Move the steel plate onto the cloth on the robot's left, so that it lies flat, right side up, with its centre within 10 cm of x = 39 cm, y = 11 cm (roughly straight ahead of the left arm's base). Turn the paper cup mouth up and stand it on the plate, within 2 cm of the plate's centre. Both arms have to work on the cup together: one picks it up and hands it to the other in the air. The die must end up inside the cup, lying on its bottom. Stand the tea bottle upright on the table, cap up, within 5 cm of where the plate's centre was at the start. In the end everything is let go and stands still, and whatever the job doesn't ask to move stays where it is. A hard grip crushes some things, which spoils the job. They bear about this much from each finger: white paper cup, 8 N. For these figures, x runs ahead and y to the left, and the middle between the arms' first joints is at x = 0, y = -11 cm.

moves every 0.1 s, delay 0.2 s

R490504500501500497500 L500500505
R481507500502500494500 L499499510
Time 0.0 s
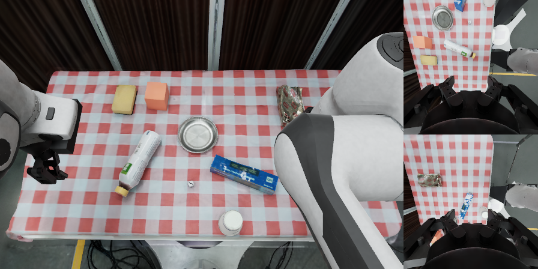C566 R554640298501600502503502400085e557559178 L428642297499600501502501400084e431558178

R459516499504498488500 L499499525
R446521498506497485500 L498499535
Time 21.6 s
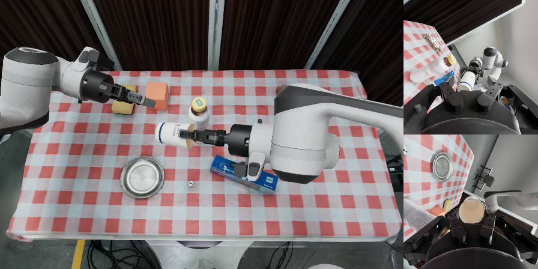C566 R487657319406529520465414462061e608575238 L468646337596505471493409459084e416570263

R468521492493496471500 L499500503
R469525492493496471500
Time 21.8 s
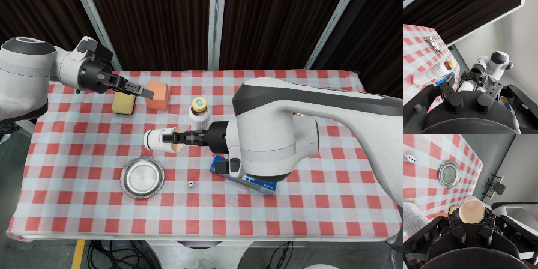C566 R479661317414549515450422464061e592564240 L467644341595505471492409459084e416571265

R471527492494497471500
R474528492495498471500
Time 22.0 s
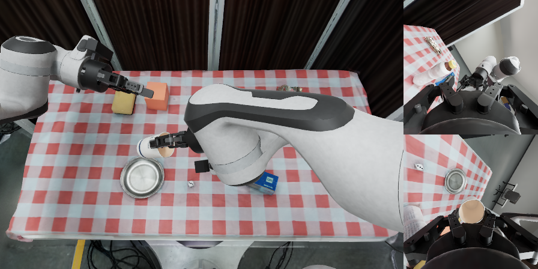C566 R472666315426566510435433465061e572556238 L467644341595505471492409459084e415571265

R475528492495498471500
R476530492496499470500
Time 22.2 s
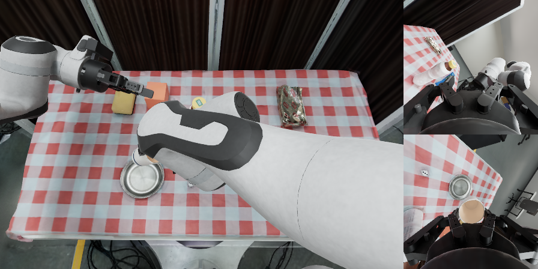C566 R466672312442581506423447465061e552553233 L467644341595505471492409459084e415571265

R477531493497499470500
R480530494498499473500
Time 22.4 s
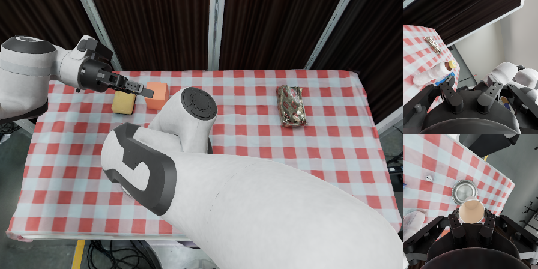C566 R460678310460592502414464465061e534555227 L467644341595505471492409459084e415571265

R484527496498500475500
R494520500499500485500
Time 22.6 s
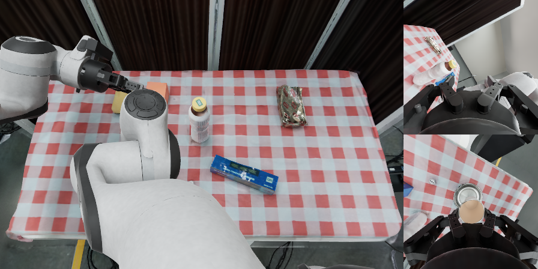C566 R455685308481598501408483464061e517561221 L467644341595505471492409459084e415571265

R498516502499500493500
R504508502
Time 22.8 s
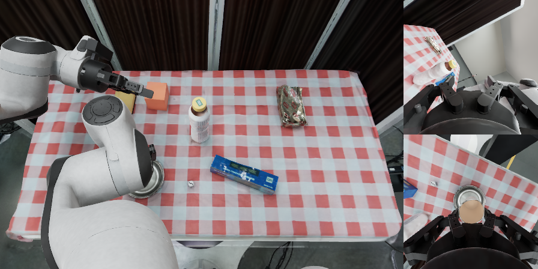C566 R452690306497600500407497463061e505568217 L467644341595505471492409459084e415571265

R504503502
hold
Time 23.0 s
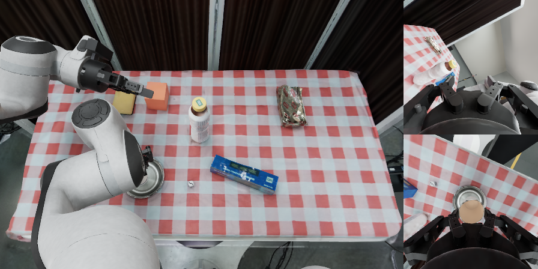C566 R452693307500600500407500463061e502571217 L467644341595505471492409459084e415571265

hold
R502502500
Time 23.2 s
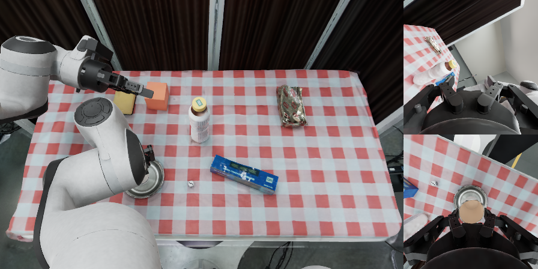C566 R452693307500600500407500463061e502571217 L467644341595505471492409459084e415571265

R502501501
hold
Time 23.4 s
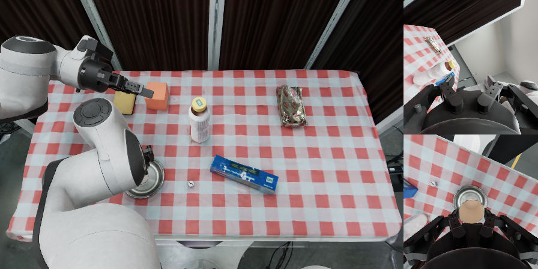C566 R452693307500600500407500463061e502571217 L467644341595505471492409459084e415571265

hold
hold
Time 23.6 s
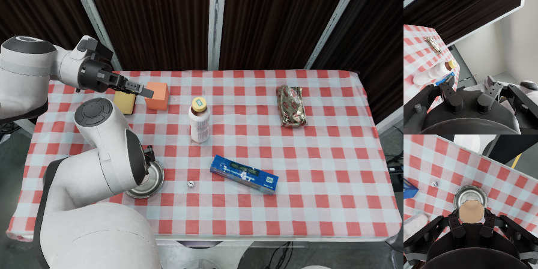C566 R452693307500600500407500463061e502571217 L467644341595505471492409459084e415571265

R500508501
R500516503
R500515504
R499508503
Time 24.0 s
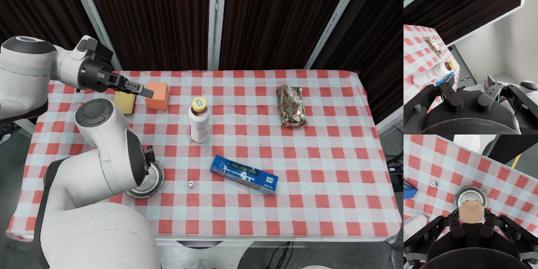C566 R452695307501600499407500464061e501572218 L467644341595505471492409459084e415571265

R498500500500500501524
R500500500500500501524
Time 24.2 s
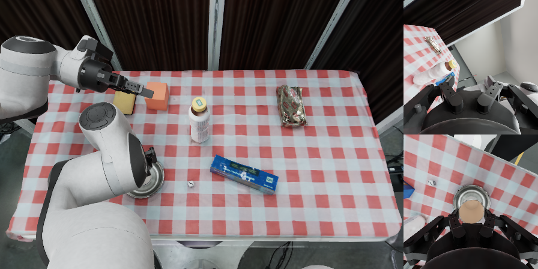C566 R453698308501600500407501464061e499574218 L467644341595505471492409459084e415571265

R500500500500500501522
R500500500500500500512
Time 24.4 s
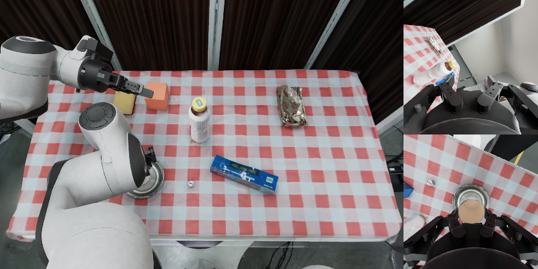C566 R452698308501600500407500464068e499574218 L467644341595505471492409459084e415571265

hold
hold
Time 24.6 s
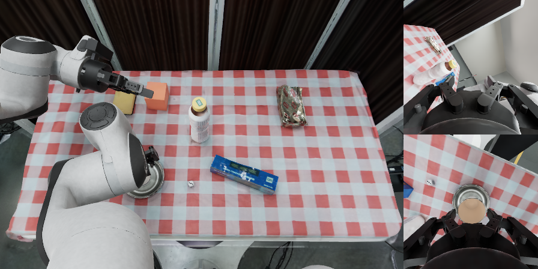C566 R452698308500600500407500464083e499574218 L467644341595505471492409459084e415571265

hold
hold
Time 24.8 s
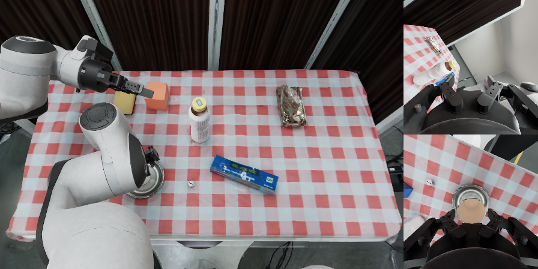C566 R452698308500600500407500464085e499574218 L467644341595505471492409459084e415571265

R500491500
R500482500
R502467497500500501500
R504460494
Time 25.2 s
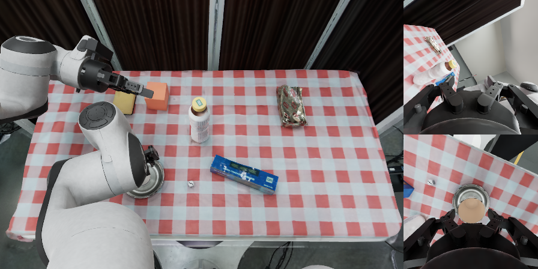C566 R452697308500600500407500464085e500573218 L467644341595505471492409459084e415571265

R511468490500500501460
R517480489500500501460
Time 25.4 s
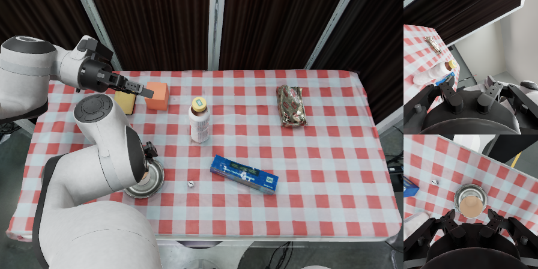C566 R452689308499600500407499464085e503570217 L467644341595505471492409459084e415571265

R535503490500499500460
R547515492501498500468
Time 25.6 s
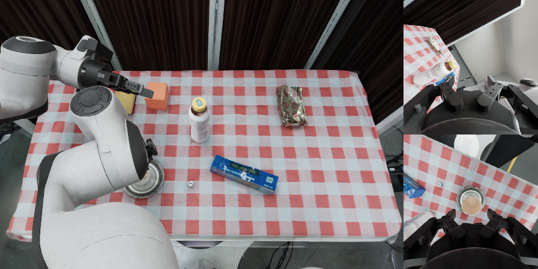C566 R454683306498600499407498463077e509565215 L467644341595505471492409459084e415571265

R555526494501497500478
R554528494501497501487
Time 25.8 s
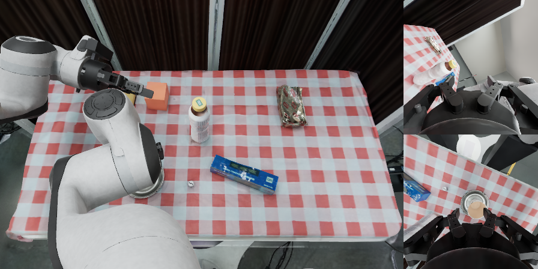C566 R462684304499600499407499463058e513562214 L467644341595505471492409459084e415571265

R548527495500497500500
R544525497501496499500
